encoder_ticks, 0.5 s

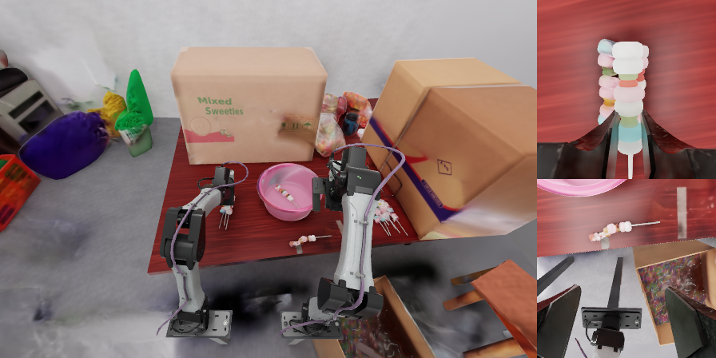R joints -12 87 110 -86 -6 -10, 282 -235 303, 47 1 -88, 0 -100 -2, 87. L joints -6 112 79 -21 -2 -3, 467 149 60, 58 -2 -82, -3 -100 0, 21. Camera -104 -23 889, 65 -1 -76, 1 -100 2
1914,3032,3297,1067,1978,1937,87,1985,3323,2943,1805,2022,2011,21

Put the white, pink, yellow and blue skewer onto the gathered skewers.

1914,3032,3297,1067,1978,1937,87,1996,3351,2940,1841,2019,2008,20
